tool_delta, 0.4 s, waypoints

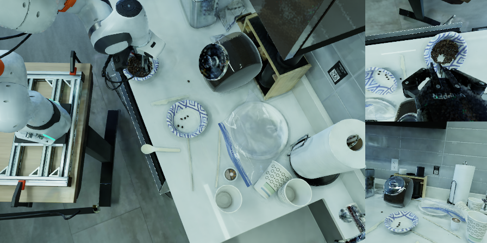R -142 999 535, 2 100 0, -24 0 97, 19. Camera 1071, 0 95 30, 100 0 0

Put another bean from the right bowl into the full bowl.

R440320497499502492501
